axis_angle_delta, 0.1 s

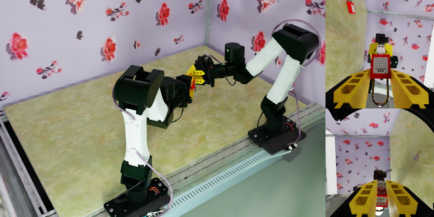R 273 -105 191, 39 92 -6, 0 -6 -100, 17. L 217 -63 194, 39 -92 -1, 9 3 100, 38. Camera -653 644 900, 67 -45 -59, -56 -83 0

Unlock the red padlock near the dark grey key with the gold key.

right position: -0.4 0.2 -0.1; rotation: -0.04 0.57 0.82 1.5; gripper: 0.1
left position: 0.0 0.0 -0.3; rotation: 0.97 0.23 -0.02 0.9; gripper: 0.0
